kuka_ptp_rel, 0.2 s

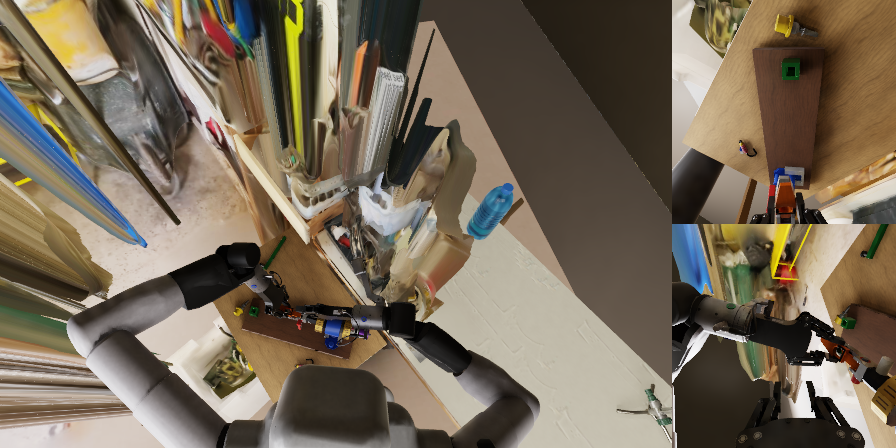R joints 26 41 -48 -120 139 27 -32, 310 101 205, 10 94 -33, 4 -33 -94, 28. L joints -106 52 125 -100 137 -18 62, 337 163 111, -22 -38 -90, 96 -23 -14, 24. Camera 37 12 1202, 47 2 -88, 5 -100 1

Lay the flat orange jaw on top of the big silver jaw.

R: GRIP(27.5)
L: PTP_REL {A1 -0.27, A2 0.26, A3 -0.01, A4 -1.55, A5 -0.16, A6 -1.24, A7 -1.63}
L: GRIP(0.0)
